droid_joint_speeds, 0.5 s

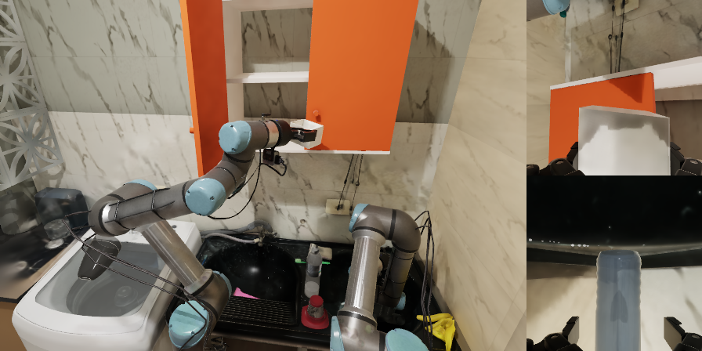R joints 76 -29 112 -256 -124 4, 630 -480 88, 67 -73 -11, 74 68 0, 88. L joints -9 -126 103 -138 -25 -16, 334 5 760, 83 -53 -14, 54 84 3, 84. Camera -545 1 996, 90 14 -41, 15 -99 0

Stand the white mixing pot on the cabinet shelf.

[0.00, 0.00, 0.00, 0.00, 0.00, 0.00, 0.00, 0.10, 0.20, -0.52, 0.16, 0.09, -0.01, 0.51]
